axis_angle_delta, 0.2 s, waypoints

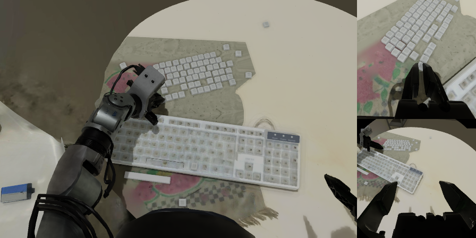R 240 -264 190, 71 36 -61, 43 -90 -4, 82. L 427 97 19, 54 -46 -70, -63 -77 2, 8. Camera 96 17 699, 38 4 -92, 10 -100 0

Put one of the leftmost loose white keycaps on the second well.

right position: 0.0 0.0 0.0
left position: -0.1 0.1 -0.3; rotation: 0.46 0.82 0.34 0.5; gripper: 0.9
